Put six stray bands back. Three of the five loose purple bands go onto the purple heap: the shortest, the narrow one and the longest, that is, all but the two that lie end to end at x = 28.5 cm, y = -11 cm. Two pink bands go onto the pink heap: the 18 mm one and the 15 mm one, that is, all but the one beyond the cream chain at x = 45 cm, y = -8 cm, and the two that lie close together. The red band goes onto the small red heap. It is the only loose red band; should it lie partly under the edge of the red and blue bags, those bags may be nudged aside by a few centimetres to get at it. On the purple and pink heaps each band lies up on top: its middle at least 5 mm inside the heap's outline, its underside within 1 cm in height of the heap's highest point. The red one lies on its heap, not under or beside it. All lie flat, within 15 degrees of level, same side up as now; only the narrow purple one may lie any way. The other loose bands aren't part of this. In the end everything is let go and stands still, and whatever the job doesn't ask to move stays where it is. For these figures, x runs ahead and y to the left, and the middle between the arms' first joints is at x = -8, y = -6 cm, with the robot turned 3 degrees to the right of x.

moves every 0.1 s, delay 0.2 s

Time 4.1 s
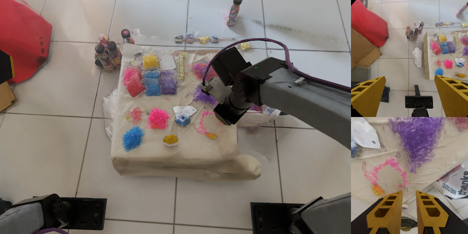C572 R537645297500600508569494572021 L411576298498588547600501502093

R500500498
hold
hold
hold
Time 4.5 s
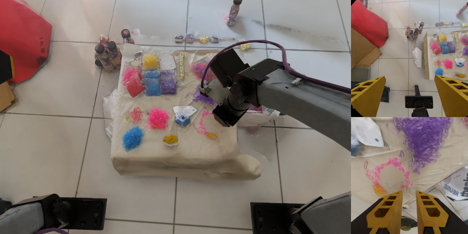C572 R537646296499600507568495573021 L411576298498588547600501502093

R504508495497500498500
R507517490495500497500
R508520489494500496500
R507519491494500496500
R503513497496500498500
R502509499
R502508500
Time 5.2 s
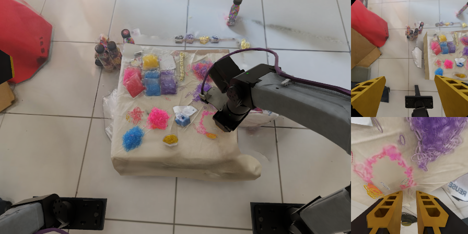C572 R539651293503600500568498573021 L411576298498588547600501502093

R502508500498500499500
R502508500
R502508500
R502508499
R502508500
R502508500
R502508499
R502508499498501499479
R502508499498501498479
R501505500499501499494
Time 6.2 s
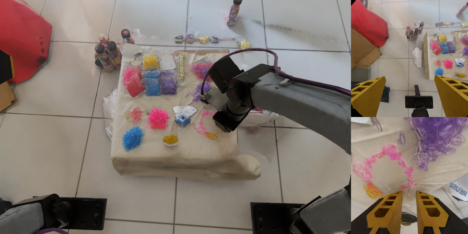C572 R539651293503600501568497574006 L411576298498588547600501502093

R501500501500501500495
R500495502502501501495
R499490504503501502495
R498486505505501503495
R498482506506501504495
R497476508508501505495
R496471509510501505495
R497473509509501505495
R498478508508501504495
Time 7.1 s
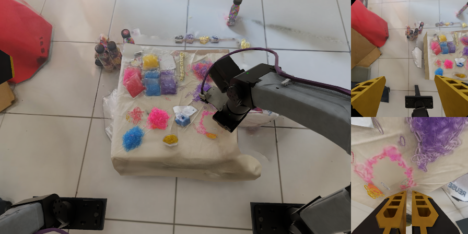C572 R538649294502600503568497574006 L411576298498588547600501502093

R499484506506501503495
R499485505505501503495
R499485505505501503495
R499485505505501503495
